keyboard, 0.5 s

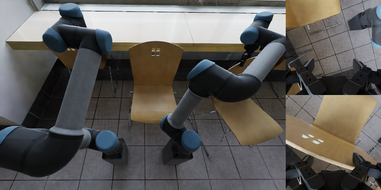R 712 598 675, 25 96 -14, -74 10 -66, 85. L -270 516 531, 0 100 0, -33 0 -94, 84. Camera 684, 1 83 55, 100 -1 0

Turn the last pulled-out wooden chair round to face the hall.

R> d6 r2 w4 e2
